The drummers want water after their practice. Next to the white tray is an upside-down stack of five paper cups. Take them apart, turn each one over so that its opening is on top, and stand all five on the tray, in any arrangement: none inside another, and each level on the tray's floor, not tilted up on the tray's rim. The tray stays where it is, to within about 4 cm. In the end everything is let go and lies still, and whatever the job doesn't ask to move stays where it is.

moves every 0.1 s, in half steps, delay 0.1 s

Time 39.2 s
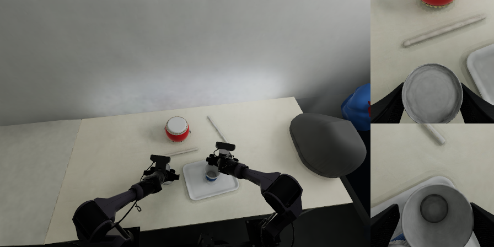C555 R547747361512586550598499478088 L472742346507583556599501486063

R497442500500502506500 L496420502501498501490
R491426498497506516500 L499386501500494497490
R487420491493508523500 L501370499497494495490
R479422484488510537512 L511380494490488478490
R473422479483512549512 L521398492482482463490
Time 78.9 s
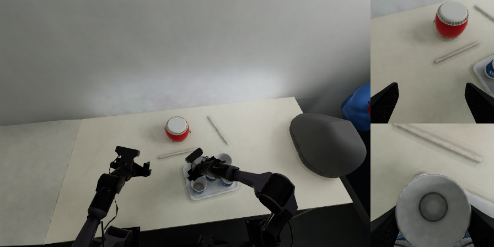C555 R511747352467586539576500565076 L447704341514573566598500479087

R499504499500500500514
R499502499500500500512
R499502499500500500507
hold
hold
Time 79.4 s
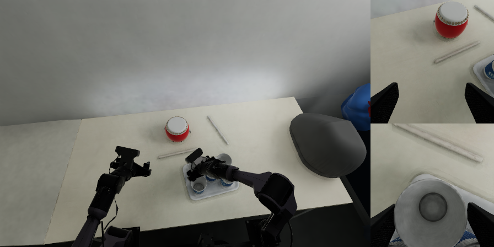C555 R511747352467586539576500565087 L447704341514573566598500479087

hold
R499492499
R499484499
R501460499
R501436499
R516412491
R530402481
R559402464502500504512
R578404455502502504512
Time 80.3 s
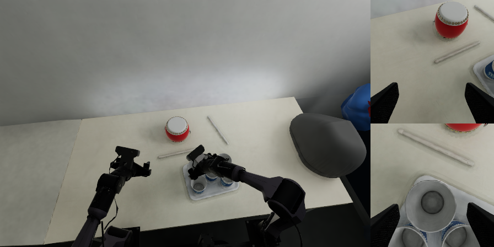C555 R513735350467585540576499566090 L447704341514573566598501479087

R596408447502502504506
R606416439
R603422439499502501500
R597426439
R575444452
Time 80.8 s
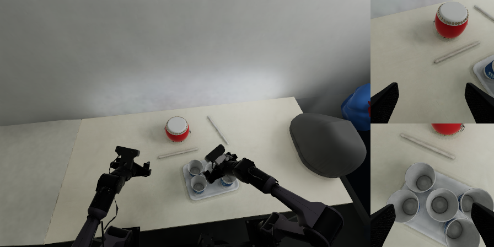C555 R531715340464583543576499565099 L447704341514573566598501479087

R554462460497498500500
R531480474
R515490484
R507496490
R504498493
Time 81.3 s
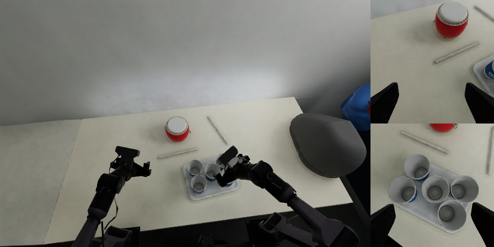C555 R539709335464583543576499565099 L447704341514573566598501479087

R504498493
R504498493
R504498493
R504498493
R504498493
R503498497
hold
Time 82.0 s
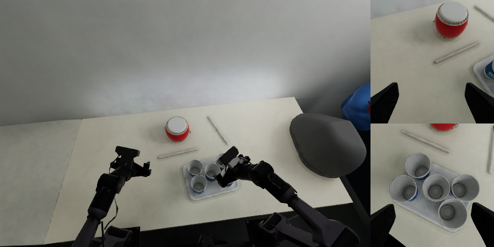C555 R540709334463583542576500565099 L447704341514573566598501479087

hold
hold
hold
hold
hold
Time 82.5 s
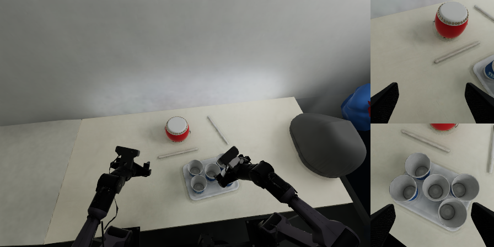C555 R540709334463583542576500565099 L447704341514573566598501479087

hold
hold
hold
hold
hold
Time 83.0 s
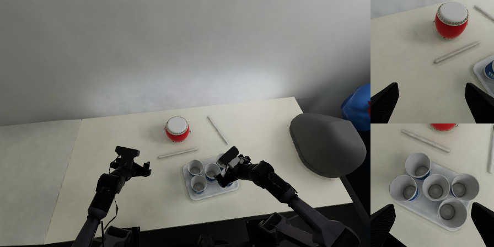C555 R540709334463583542576501565099 L447704341514573566598501479087

hold
hold
hold
hold
hold
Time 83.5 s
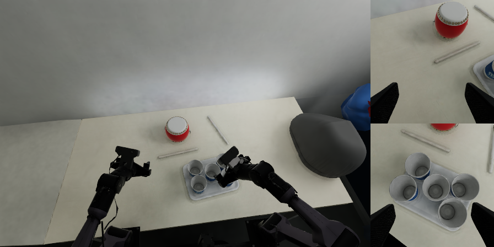C555 R540709334463583542576501565099 L447704341514573566598501479087

done
